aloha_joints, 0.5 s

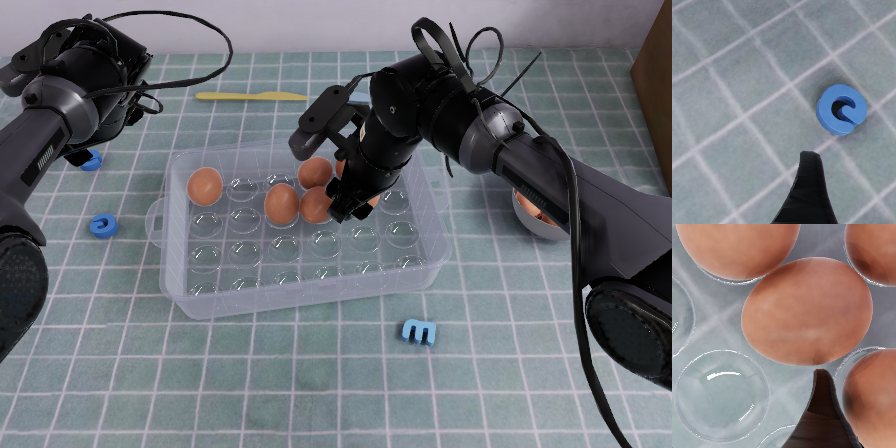R joints 34 142 -133 2 61 -24, 487 32 34, 29 22 -93, 82 -57 12, 52. L joints -8 129 -117 39 62 -73, 553 362 71, 38 47 -80, 81 -59 4, 55. Camera 48 48 543, 61 1 -79, 0 -100 -2
[-0.136, 2.253, -2.047, 0.674, 1.086, -1.269, 0.55, 0.590, 2.471, -2.327, 0.036, 1.063, -0.412, 0.52]

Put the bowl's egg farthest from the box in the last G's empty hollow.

[-0.136, 2.253, -2.047, 0.674, 1.086, -1.269, 0.55, 0.549, 2.273, -2.195, 0.000, 1.142, -0.543, 0.52]
